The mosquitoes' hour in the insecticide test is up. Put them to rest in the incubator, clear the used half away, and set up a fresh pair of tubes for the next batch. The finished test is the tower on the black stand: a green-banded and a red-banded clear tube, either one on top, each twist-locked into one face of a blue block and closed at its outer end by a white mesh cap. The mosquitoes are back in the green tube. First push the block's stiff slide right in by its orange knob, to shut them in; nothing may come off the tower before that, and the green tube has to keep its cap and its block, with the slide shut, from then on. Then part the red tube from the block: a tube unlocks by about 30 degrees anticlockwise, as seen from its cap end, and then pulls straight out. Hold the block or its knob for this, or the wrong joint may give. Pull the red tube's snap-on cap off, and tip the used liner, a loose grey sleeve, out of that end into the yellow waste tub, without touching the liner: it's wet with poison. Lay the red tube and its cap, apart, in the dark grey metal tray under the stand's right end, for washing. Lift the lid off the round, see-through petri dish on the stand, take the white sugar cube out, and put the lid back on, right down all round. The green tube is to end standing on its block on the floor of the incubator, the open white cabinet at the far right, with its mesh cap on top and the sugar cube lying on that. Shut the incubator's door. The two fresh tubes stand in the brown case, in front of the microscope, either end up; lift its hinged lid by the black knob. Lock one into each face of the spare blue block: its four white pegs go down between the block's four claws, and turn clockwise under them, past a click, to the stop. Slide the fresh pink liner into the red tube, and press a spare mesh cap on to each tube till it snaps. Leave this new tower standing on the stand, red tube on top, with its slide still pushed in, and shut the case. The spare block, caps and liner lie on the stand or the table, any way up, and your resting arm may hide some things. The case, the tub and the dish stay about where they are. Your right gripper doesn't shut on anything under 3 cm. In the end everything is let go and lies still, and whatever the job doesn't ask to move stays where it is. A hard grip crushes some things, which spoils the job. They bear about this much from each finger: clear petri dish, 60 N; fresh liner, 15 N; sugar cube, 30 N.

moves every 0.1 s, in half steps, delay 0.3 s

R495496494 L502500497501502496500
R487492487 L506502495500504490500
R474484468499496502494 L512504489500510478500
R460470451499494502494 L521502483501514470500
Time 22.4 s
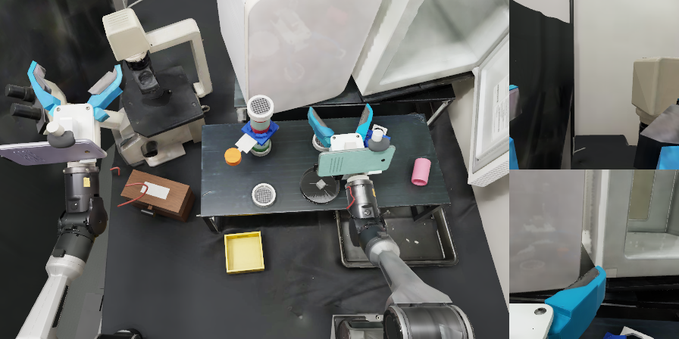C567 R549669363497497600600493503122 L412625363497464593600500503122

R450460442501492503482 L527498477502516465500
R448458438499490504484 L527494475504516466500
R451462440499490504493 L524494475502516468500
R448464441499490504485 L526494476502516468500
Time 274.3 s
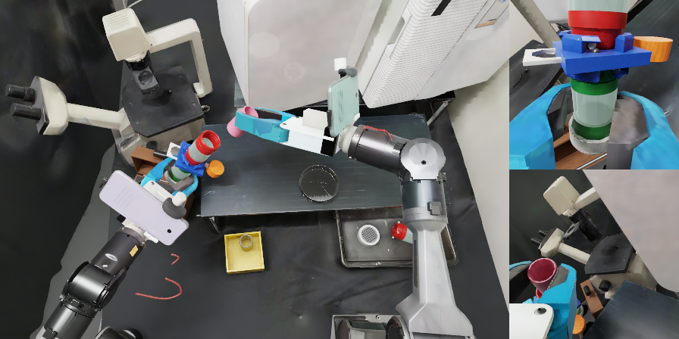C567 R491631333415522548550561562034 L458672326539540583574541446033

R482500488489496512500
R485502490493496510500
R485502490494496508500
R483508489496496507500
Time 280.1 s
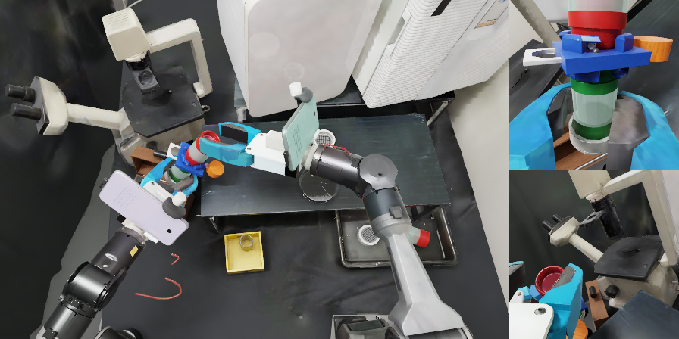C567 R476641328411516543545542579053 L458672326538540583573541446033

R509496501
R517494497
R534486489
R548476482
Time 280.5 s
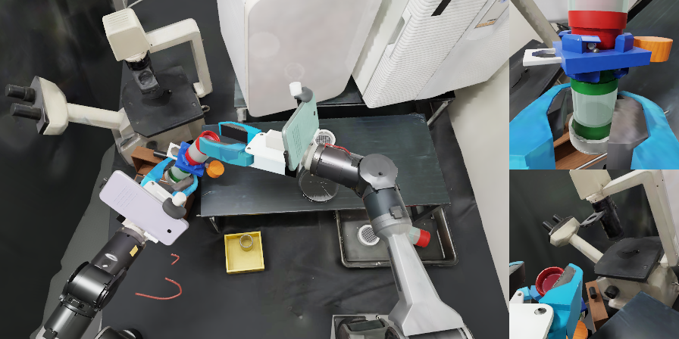C567 R477640328411516543545541579053 L458672326538540583573541446033

R557480483501500498500 L499496497497498498490
R558490486502502497500 L500490493496498495490
R562512501504506491500 L504482483488496485490
R569532513505510486500 L510476475483494479490
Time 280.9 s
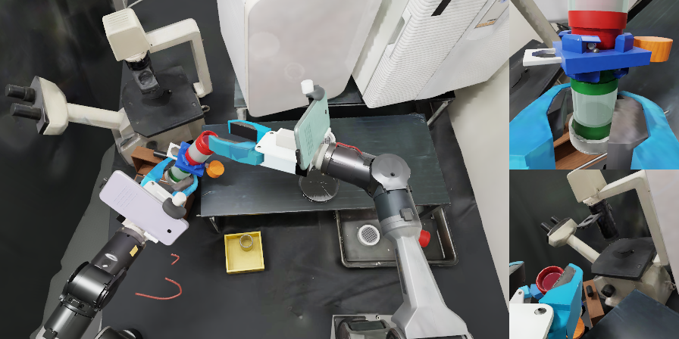C567 R484638327412516544547541578053 L458672326538540583574541446033

R548530511502508489500 L510482478484496482490
R550538512503508488500 L515488474482496480490
R556544514503510488500 L522496471479496478490
R559546516505510486500 L522500471477496477490
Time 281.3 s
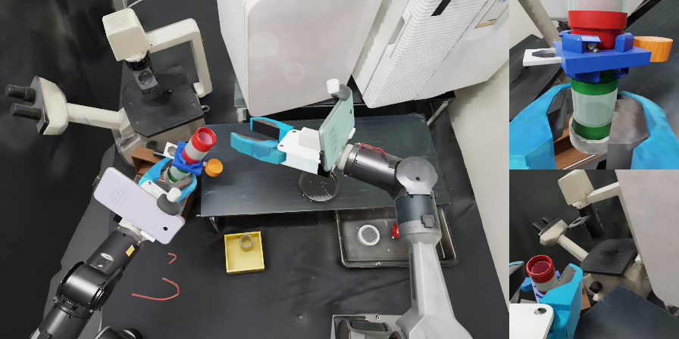C567 R494639330416519550554536576053 L458669324539542582579532447033

R561550517503510485500 L527504470474498475490
R564554517504510483500 L533508469471498475490
R556548514503508485500 L530510474471498478490
R558552515503508485510 L528514476471498478490
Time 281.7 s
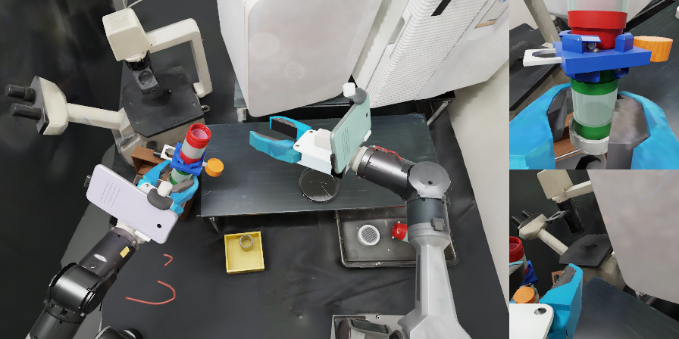C567 R504644334421523556561529574053 L460667320541544579583518447033

R559556516503508485510 L530516474471498478490
R565562518501508484500 L531516473471498478490
R569566520501508484507 L531514473470496480490
R570568521498508484507 L531514473470496480490
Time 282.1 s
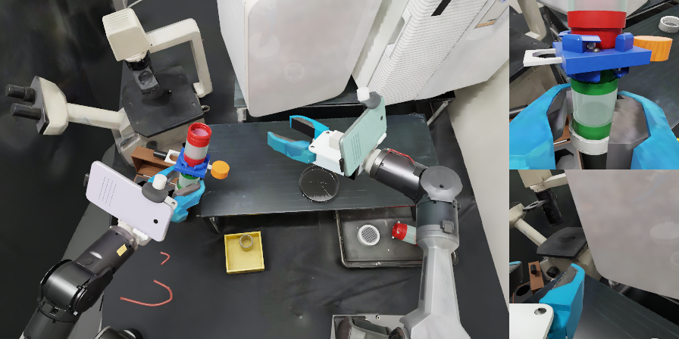C567 R514650337427528562568521571063 L464667317546549574585501447033

R570570521498506484500 L531514473469498479490
R547554513498504489500 L525514478477500484490
R548554511500504490506 L527514475474500485490
R556556514500504490506 L529514471472498484490
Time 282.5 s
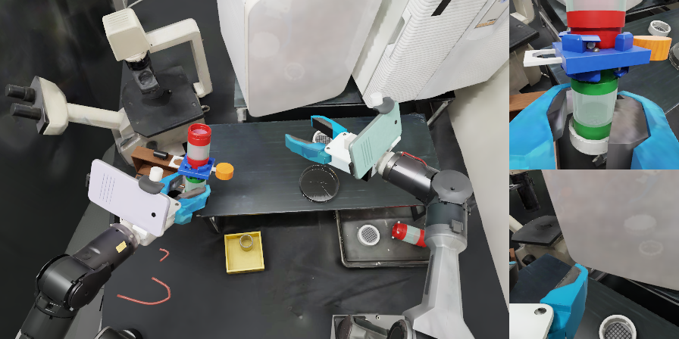C567 R525658341433533567573512567069 L468667313550553569585485450033

R564560517501506488500 L530512470469498481490
R564562517499506487500 L536516464463498480490
R560560514499504487500 L544516460457500478490
R550552512500504490500 L556520453454502476490
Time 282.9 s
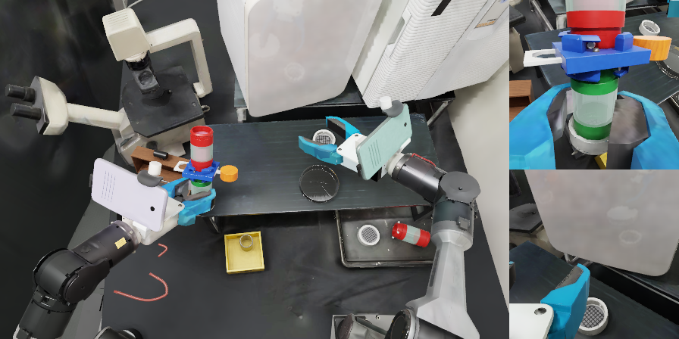C567 R535665344438536570576505565075 L472667310553556563584470455033

R539542510497504493500 L564522449451502476490
R522530503 L571526452451506479490
R512522501 L571526456456508482490
R506518499 L565526462464510485490
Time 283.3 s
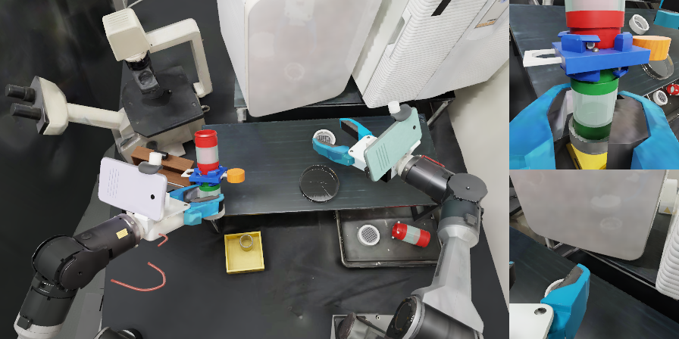C567 R542670346442539572578500563075 L478668306559561553581454463033

R506518499 L544520467475508490490
R506518499 L540516469480508494490
R506516499 L539514471482508495490
R504514498 L542516470482510495490
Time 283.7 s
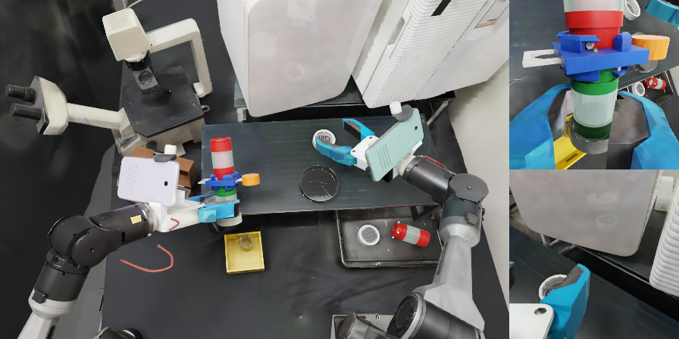C567 R543671346442539572578499563075 L485671303564564542577443471033

R502510497 L540518469482510495490
R499506497 L537516470482510495490
R498504499 L532514471483508496490
L529512471486508495490
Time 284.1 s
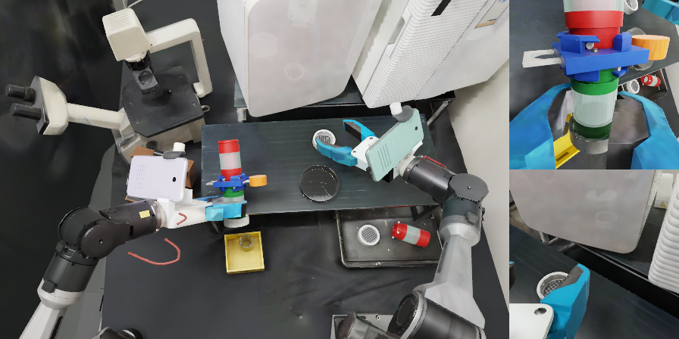C567 R544673346442540571578500563075 L489672303566565538575440473033

L529514471486508495490
L531514473485510497490
L527512475487508498490
L522510474489508498490
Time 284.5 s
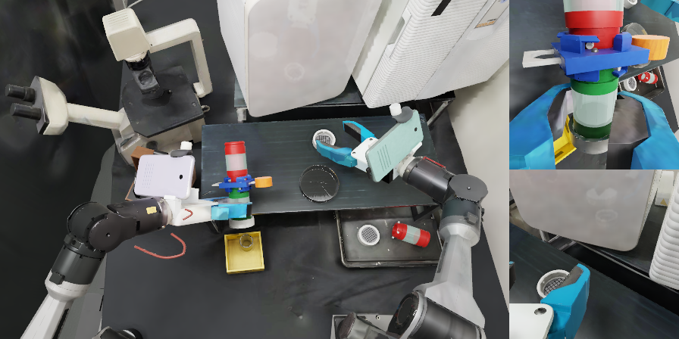C567 R544673346442540571578501563075 L491673302567565536574438474033

L517508471489506498490
L516506472491506499490
L516506472491506499490
L514506473491506499490
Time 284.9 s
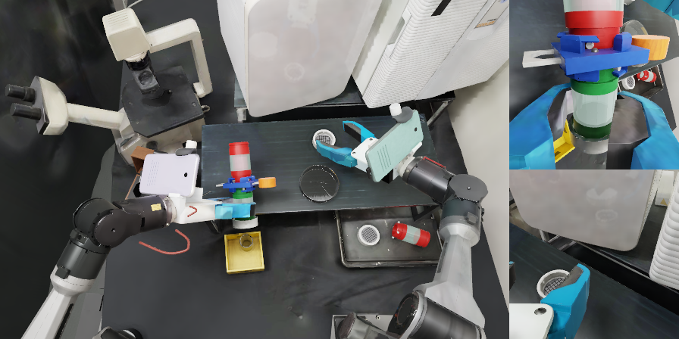C567 R544673346442540571578501563075 L493674302567566534574438474033

L510506478491506499490
L507504486494504498490
L503502492
L501502498
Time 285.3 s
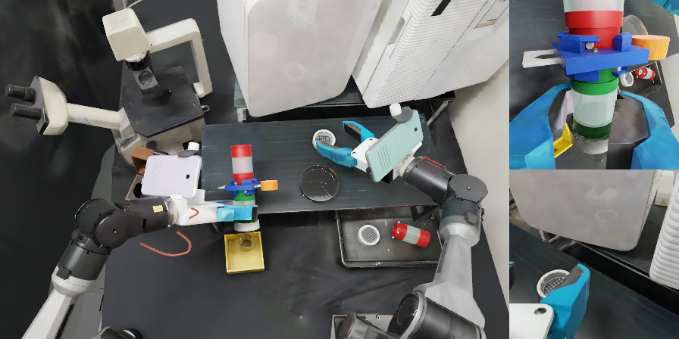C567 R544673346442540571578501563075 L494675300568566531573437474033

hold
hold
R498508503
R497516505
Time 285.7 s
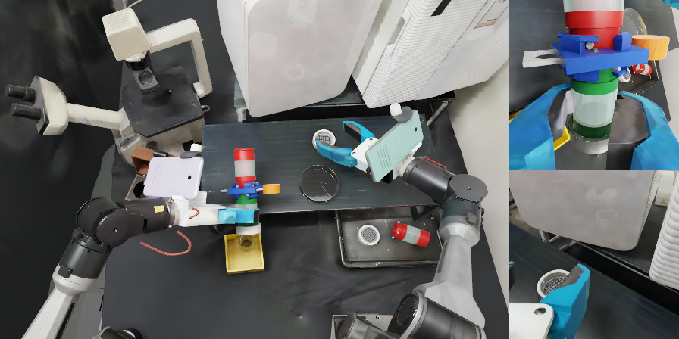C567 R544673346442540571578501563075 L495675299569566530572436474033

R495526511
R490528515
R491518513
R492514512
R492510512
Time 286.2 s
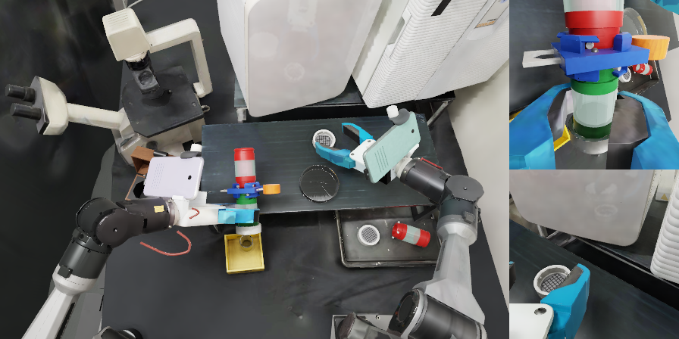C567 R543678347443541571578500563075 L495675299569566530572436474033

R490512510503498502500
R492512509
R492510509
R492510509
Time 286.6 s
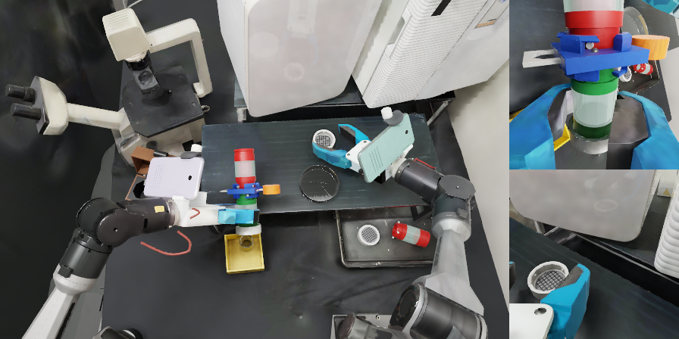C567 R543681348443541571578500563075 L495675299569566529573436474033

R492508509
R493504507502500501460
R495498504502500501460
R496496502502500501460
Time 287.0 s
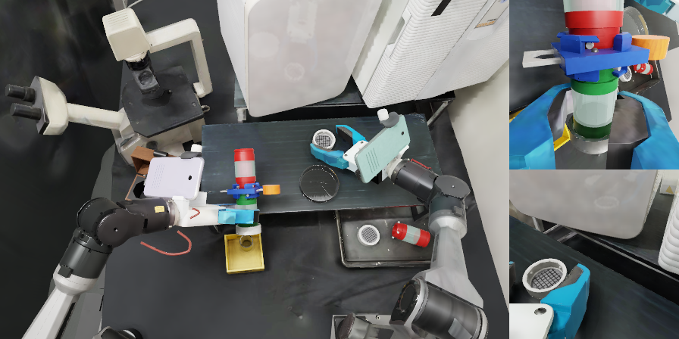C567 R542684349442541571578500563067 L495675299569566529573436474033

R496496502502500501460
R496496502501500503460
R496496502501500503460
R497496501
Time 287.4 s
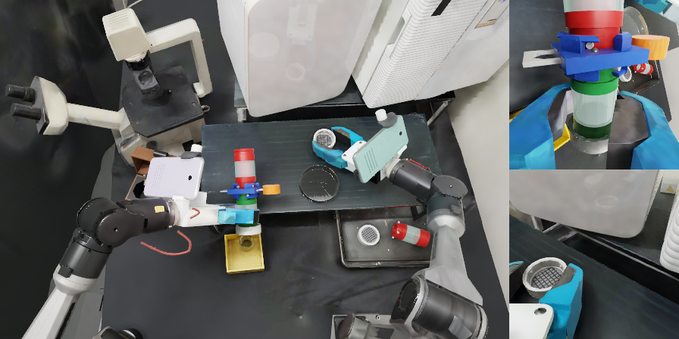C567 R542684350442540571578500563054 L495675299569566529573436474033

R497496501
R497496501
R497498501
hold
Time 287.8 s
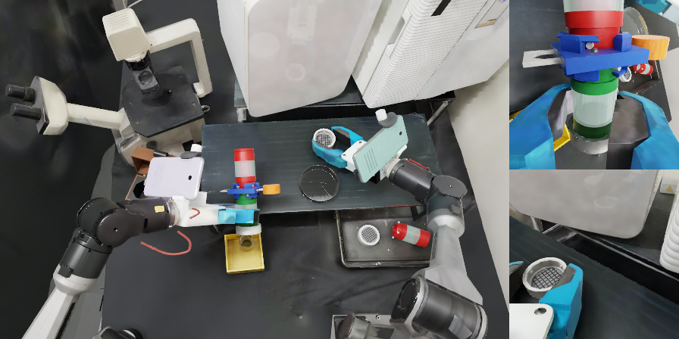C567 R541684350442540571578500563054 L495675299569566529573436474033

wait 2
R498488499
R498480499
R498456499
R499434497
R488426492512492489490
R480428487520486482490
R474446482528482476490
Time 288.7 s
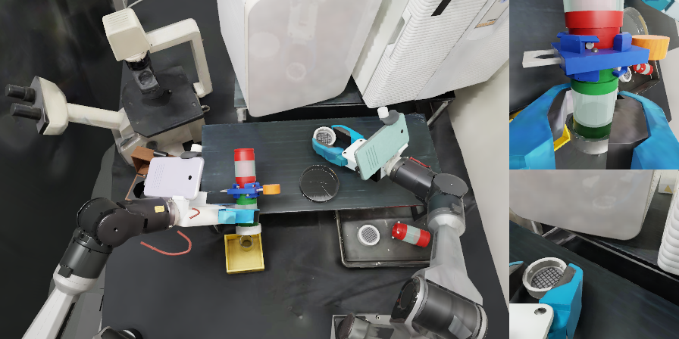C567 R542680351442540571578503562054 L495675299569566529573436474033

R471460483535478470490
R469468481537478467490
R467472480536478469490
R467472480536478471490
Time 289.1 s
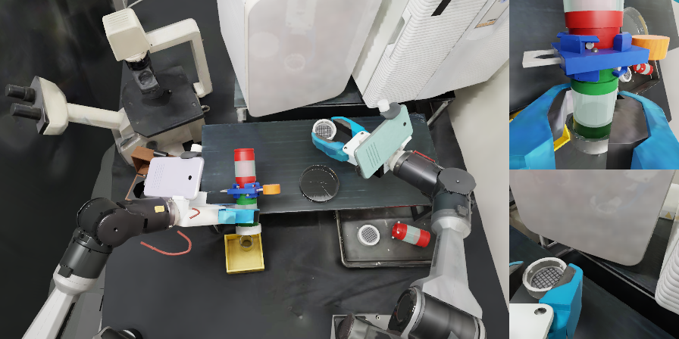C567 R539672349441537571573487567054 L495675299569566529573436474033

R468470483536478471490
R468470483536478471490
R466470482538478473490
R467472480538478473490
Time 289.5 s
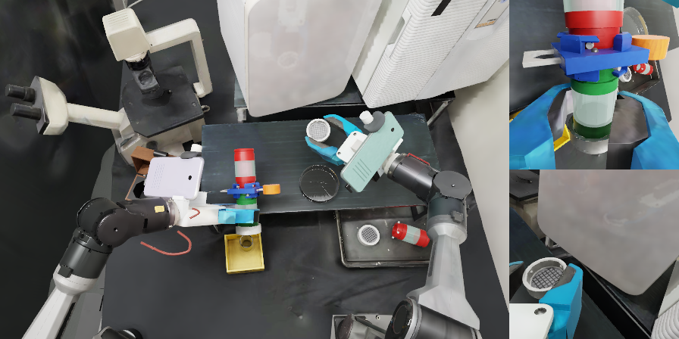C567 R533669347437534570558460571054 L495675299569566529573436474033

R467472480539478471490
R467470480539478471490
R467470480539480471490
R466470479538480473490
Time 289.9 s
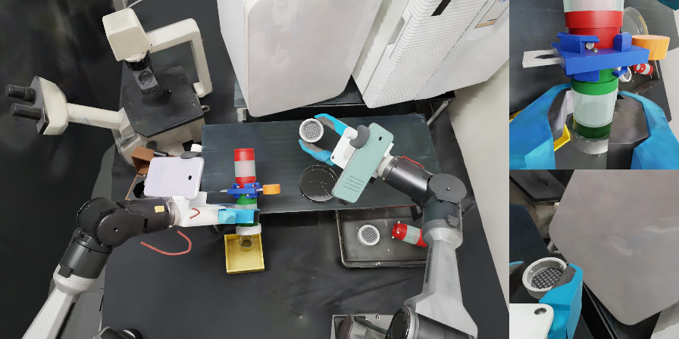C567 R529666345434530569544442568054 L495675299569566529573436474033

R467472480538480473490
R467472480539480471490
R467472480541478472490
R467470480541478472490
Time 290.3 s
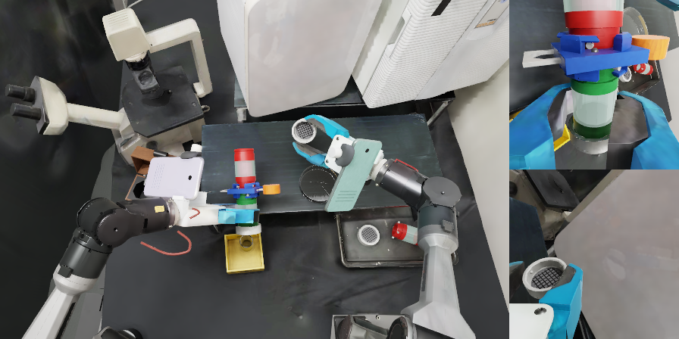C567 R523663343430527566525422558054 L495675299569566529573436474033

R467470480541478472490
R467472480541480472490
R466472479540480474490
R469472479540480474490
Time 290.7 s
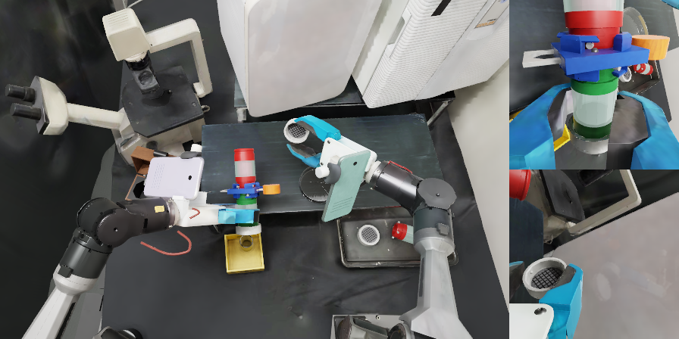C567 R519660341427525563508411545054 L495675299569566529573436474033

R469472479541480472490
R469472479542480473490
R467472478542480473490
R469474479540480474490
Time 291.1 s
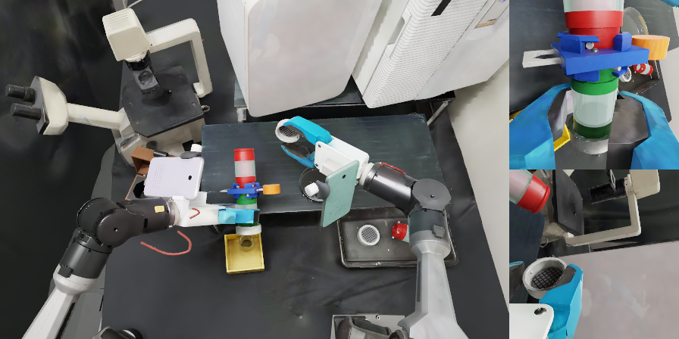C567 R514657339423523560492404527054 L495675299569566529573436474033

R473476479536482476490
R478478483531486480490
R481478485530488481490
R484478484527488482490
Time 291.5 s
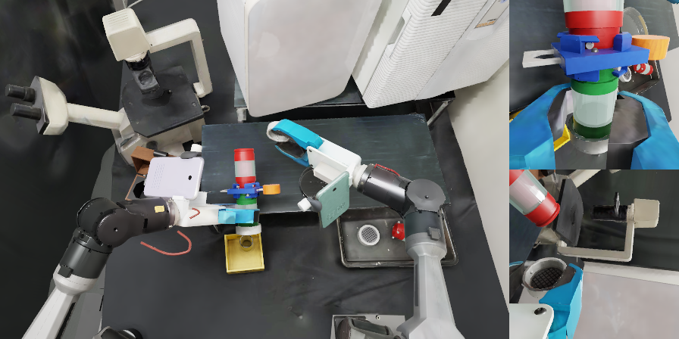C567 R509655337420522556478403507054 L495675299569566529573436474033

R486480485527488482490
R489480488522490486490
R488480489522492486490
R488478489521492487490
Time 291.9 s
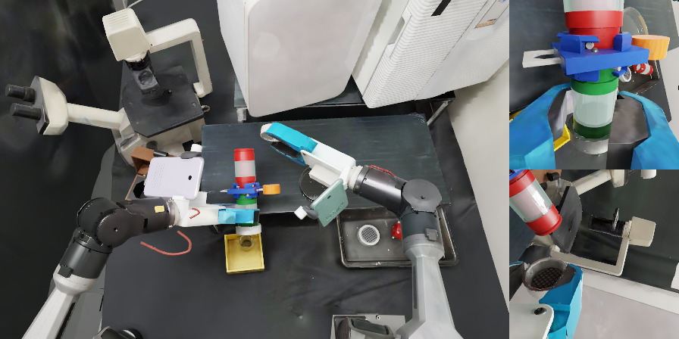C567 R506654335419522554470405494054 L495675299569566529573436474033

R494480491517494490490
R499484494513496492490
R501484496510498492490
R501484496509498494490
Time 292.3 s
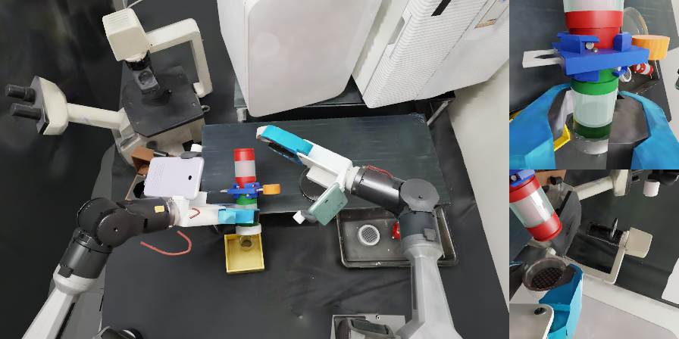C567 R505653334417522552467406487054 L495675299569566529573436474033

R501484496509498494490
R501488496508498496490
R499492497
hold
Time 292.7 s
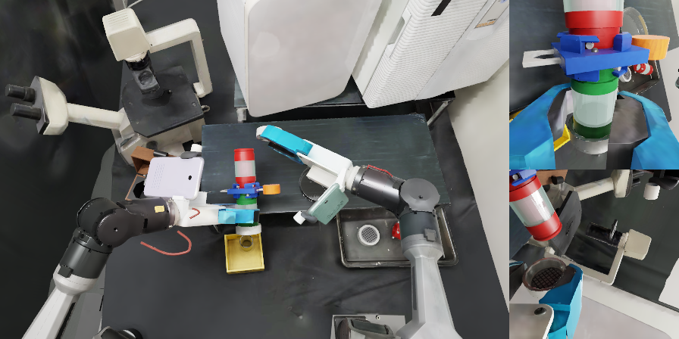C567 R505652334417522552465407485054 L495675299569566529573436474033

hold
hold
hold
R493504500
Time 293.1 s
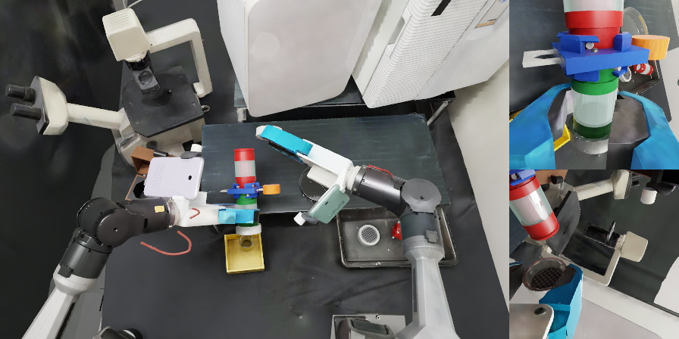C567 R504651334417522552464408482054 L495675299569566529573436474033

R484508502
R472516505499502502490
R469524510496506502490
R465530512495506504490
R465530515495506504490
R465528515498506503490
R465532515495508504490
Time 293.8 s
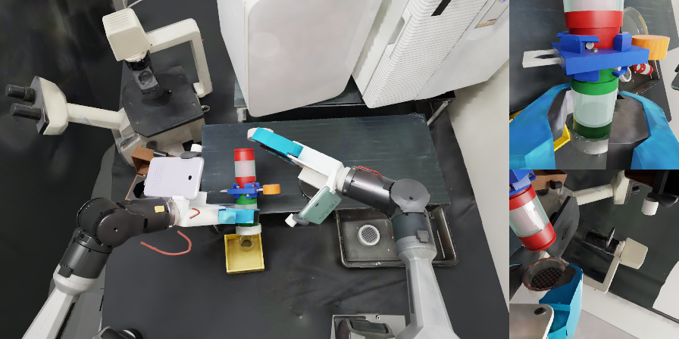C567 R498653333417523551464409482054 L495675299569566529573436474033

R479534510493508503490
R488534504493506503490
R495530497494504501490
R497524493
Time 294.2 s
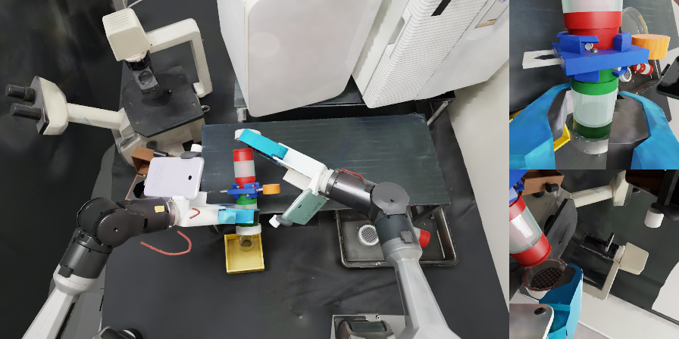C567 R492655334418521553464409481054 L495675299569566529573436474033

R500518490
R503514492
R504514493
R502514494
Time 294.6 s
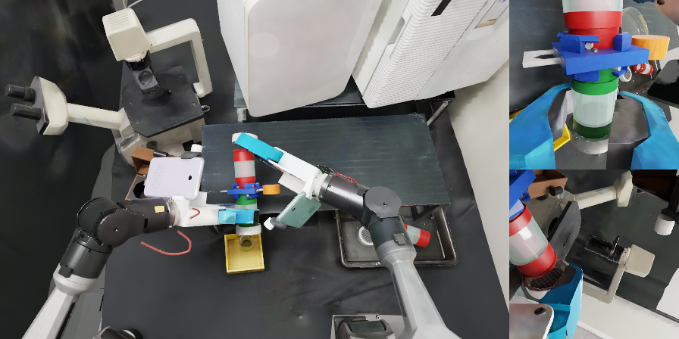C567 R491658333418522553464408482054 L495675299569566529573436474033

R502510494
R501508496
R499506497
R496504495
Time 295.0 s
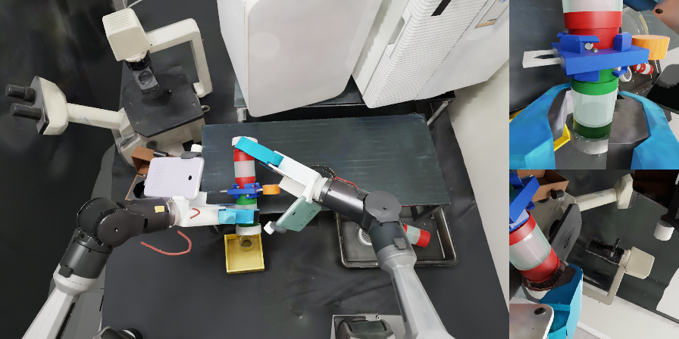C567 R491659331418522553464408482054 L495675299569566529573436474033

R497504493495502504490
R496504492495500504490
R496506492497500501490
R497506491501498498490
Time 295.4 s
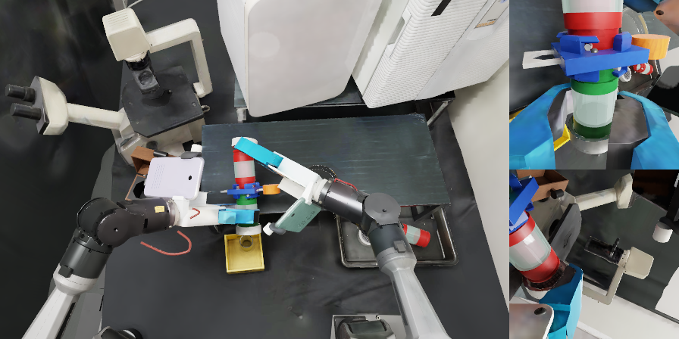C567 R491658331418522554463409481054 L495675299569566529572436474033

R495508489506496495490
R496512488507494493490
R496512488511494491490
R498514489512492489490
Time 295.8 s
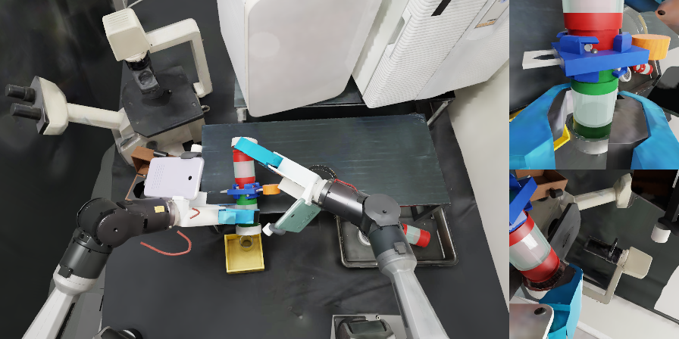C567 R491658331418522554463409480054 L495675299569566529572436474033

R499514487515492488490
R497514486515490488490
R498518482511492491490
R499518477507494493490
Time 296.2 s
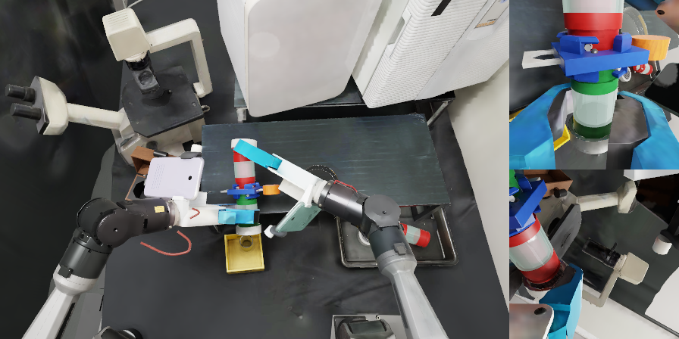C567 R491658331418522553458414471054 L495675299569566529572436474033

R497518479502494497490
R496518478
R499516477
R499518477
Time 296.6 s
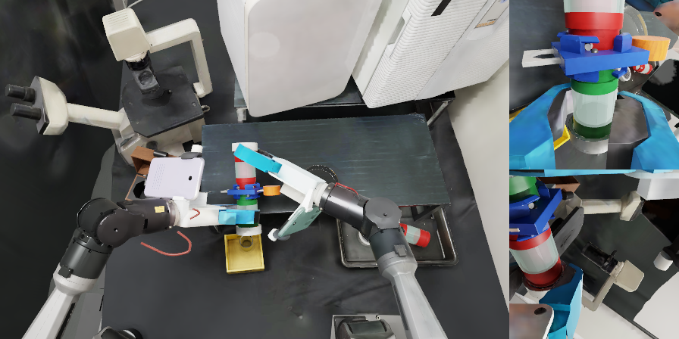C567 R491659329418523552454419464054 L495675298569566529572436474033

R496516481494498501490
R494514484494498501490 L498498506
R495514487493498503490 L497496508
R495514487494498501490 L497496508
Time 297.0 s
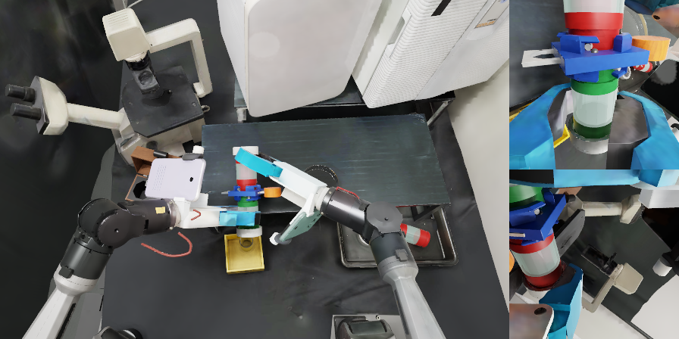C567 R492660328418523553454420463054 L496675297569567528572436474033

R495514487494498501490 L498498506
R496514488493498503490 L498498506
R493514488494498501490 L498498506
R494510491 L498496506
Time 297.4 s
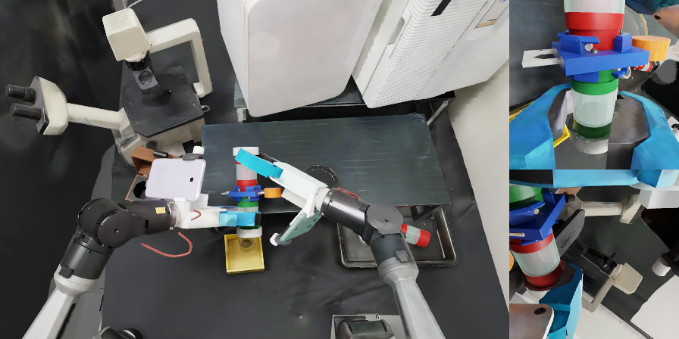C567 R492660327418523553454420463054 L496675297569567528572436474033

R496504495 L499498504
R496504495 L499498504
R496504495 L499498504
R496504495 L499498504
